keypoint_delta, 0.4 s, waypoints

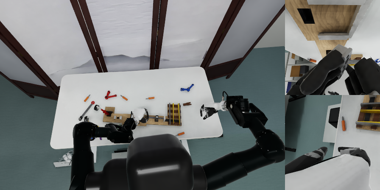R 363 973 361, -47 72 -51, -22 46 86, 21, tips -18 141 185, -14 179 189, -25 143 149, -46 148 144, -68 151 138. L 36 1089 405, 76 65 0, 2 -3 100, 16, tips 45 122 189, 45 180 195, 49 130 149, 69 135 140, 89 138 130. Camera 1143, 0 88 47, 100 0 0

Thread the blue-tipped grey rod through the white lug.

R500500501502496494499502504t500501500i500499500 L505498499500500482500499514t500500500i500501500
